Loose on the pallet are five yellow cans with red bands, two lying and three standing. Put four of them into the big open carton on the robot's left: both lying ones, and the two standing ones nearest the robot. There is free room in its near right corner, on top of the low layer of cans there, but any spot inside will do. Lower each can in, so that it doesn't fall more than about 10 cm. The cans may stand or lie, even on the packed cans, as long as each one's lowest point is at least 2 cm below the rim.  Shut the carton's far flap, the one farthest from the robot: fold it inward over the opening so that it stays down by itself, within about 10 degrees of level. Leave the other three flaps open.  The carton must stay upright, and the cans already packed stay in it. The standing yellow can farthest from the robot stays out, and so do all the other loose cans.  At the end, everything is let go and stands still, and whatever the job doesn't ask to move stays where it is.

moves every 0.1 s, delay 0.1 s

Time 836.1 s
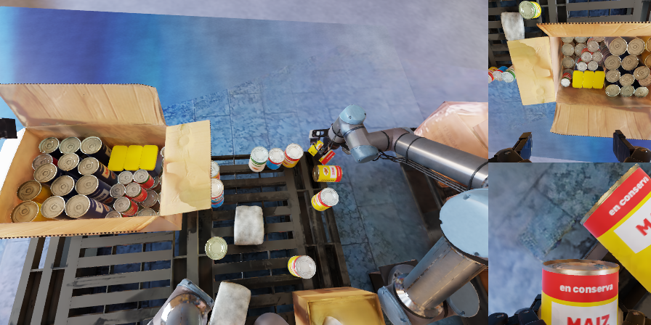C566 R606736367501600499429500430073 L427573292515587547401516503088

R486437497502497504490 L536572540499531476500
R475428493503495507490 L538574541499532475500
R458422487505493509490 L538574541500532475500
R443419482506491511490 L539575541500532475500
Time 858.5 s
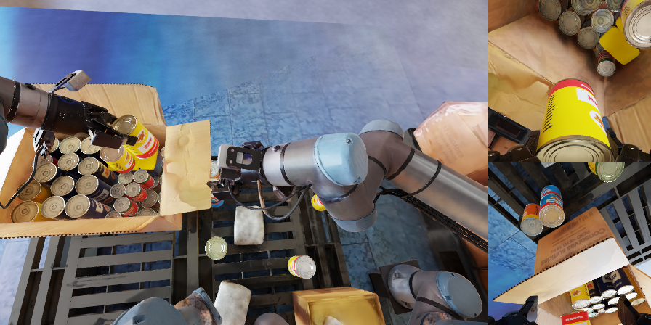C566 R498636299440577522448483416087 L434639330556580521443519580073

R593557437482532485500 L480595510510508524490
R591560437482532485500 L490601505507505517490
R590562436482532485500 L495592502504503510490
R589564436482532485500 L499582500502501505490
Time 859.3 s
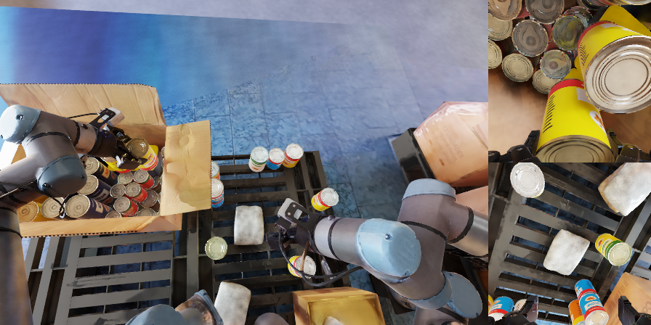C566 R542664270473595519410482461087 L429677333540588525447500585073

R577581443482532485500 L501512499
R574586445482532484500 L501507499
R562588454483530485500 L501504499
R551589461484528486500 L501502500
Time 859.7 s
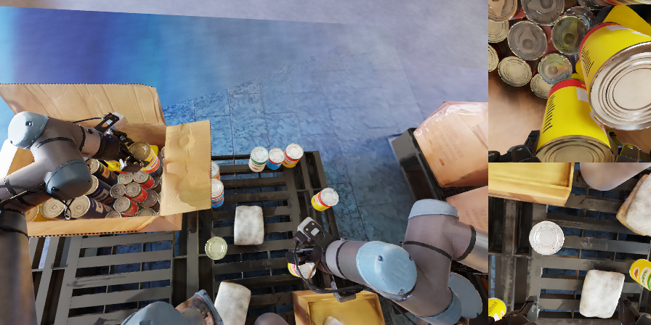C566 R560684257489599509401490489087 L429680333540588525447500585073

R535578473488522489500
R523567482491516492500
R513547490494510495500
R507530495497506497500
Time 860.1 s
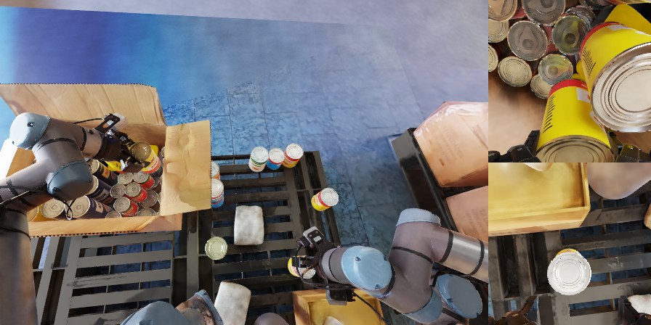C566 R568701251498600501400498507087 L429680333540588525447500585073

R504517497498503498500
R503510498
R502506499
R502504499
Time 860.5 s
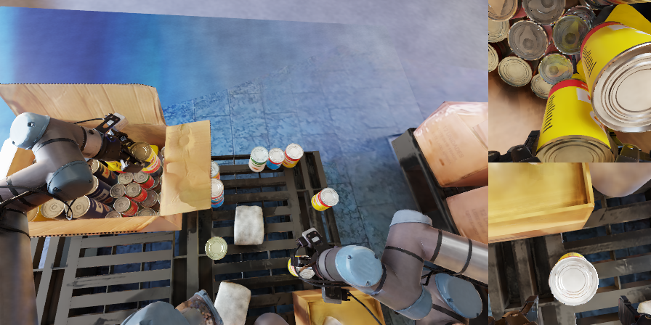C566 R569705250499600500400500509087 L429680333540588525447500585073

R501503499
R501502499
hold
hold
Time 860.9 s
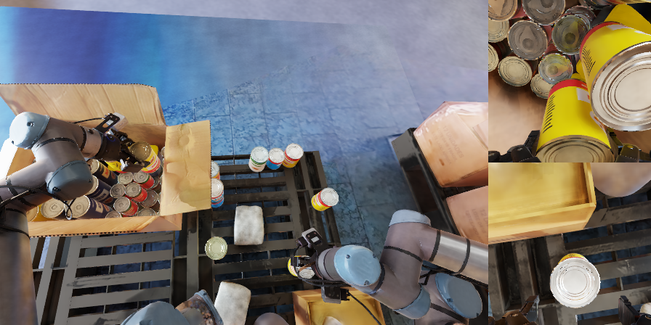C566 R569706250500600499400500509087 L429680333540588525447500585073

hold
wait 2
R500508496 L499500500500500500515
R501518492 L500500500500500500515
R501532491 L500492500500500500515
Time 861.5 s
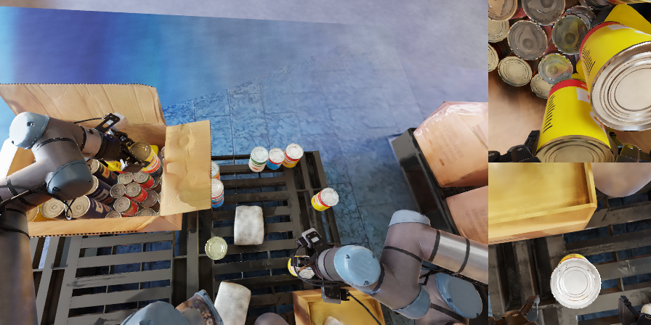C566 R569707250500600499400500509087 L429680333540588525447500585073

R501542492 L500485500500500500515
R500546494 L500469500500500500513
R500546496 L500455499
R500541498 L500447499
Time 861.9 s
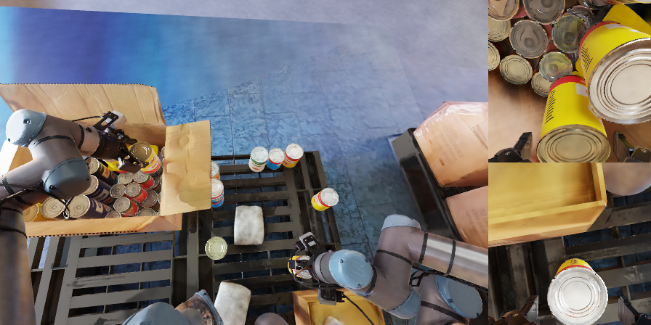C566 R569716248500600499400500509087 L429676333540588525447500585087

R500536499 L500443499
R500526500 L500451499
R500517500 L500459499
R500509500 L500472499
